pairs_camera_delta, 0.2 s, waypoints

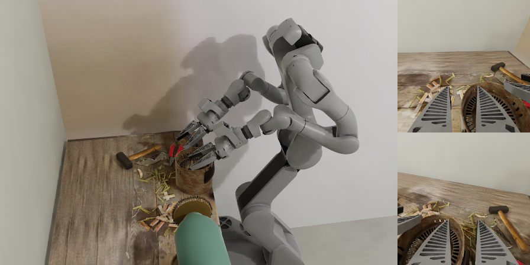R -67 40 1908, -74 67 -5, -49 -49 72, 60. L -23 118 1793, -85 48 23, -10 -56 82, 60. Camera 1289, 0 -83 -56

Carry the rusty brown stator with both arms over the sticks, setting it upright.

R: position x=+1 y=+8 z=+5 rotation rx=+0.0 ry=+0.1 rz=+0.0 grip=-1 | L: position x=+0 y=+7 z=+7 rotation rx=+0.0 ry=-0.1 rz=+0.1 grip=-1
